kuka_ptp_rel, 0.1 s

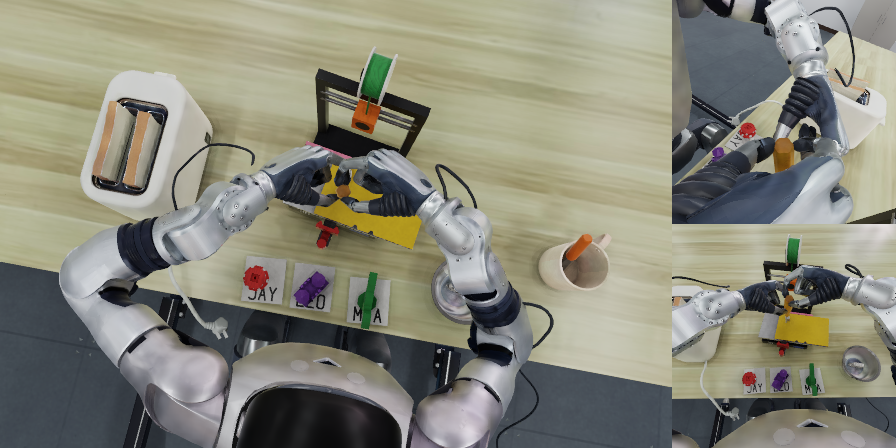R joints -41 -36 20 -25 12 27 34, 272 23 270, -37 84 -41, 85 48 20, 15, tips -5 81 132, -3 110 131, -11 81 86, -26 81 86, -39 85 77. L joints -49 65 -38 -33 -41 39 -6, 283 25 230, -20 -82 -54, 97 -22 -2, 17, tips 4 82 131, 2 114 133, 12 82 88, 27 82 88, 40 86 80. Camera 132 14 819, 17 1 -98, 19 -98 2

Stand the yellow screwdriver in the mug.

R: PTP_REL {A1 0.03, A2 -0.05, A3 0.13, A4 0.17, A5 0.14, A6 0.26, A7 0.82}
R: GRIP(0.0)
L: PTP_REL {A1 -0.17, A2 0.04, A3 0.19, A4 -0.04, A5 -0.18, A6 0.23, A7 -0.08}
L: GRIP(33.1)
L: SET_thumb({thumb_x -1.7, thumb_y -5.6, thumb_z 2.3})
L: SET_index({index_x -0.8, index_y 4.9, index_z 1.2})
